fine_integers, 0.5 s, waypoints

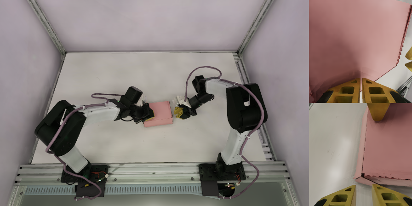R 267 -120 57, -26 73 -64, 96 24 -11, 15. L 260 4 52, 11 -66 -74, 13 -73 67, 0. Camera -112 -3 852, 49 -1 -87, -1 -100 0
26682,-12037,5709,-14762,-17963,-5648,1516,25995,386,5160,23945,2088,750,0

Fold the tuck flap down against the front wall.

27067,-12392,6330,-19328,-14118,-3896,6175,25890,548,4478,24156,2147,590,0
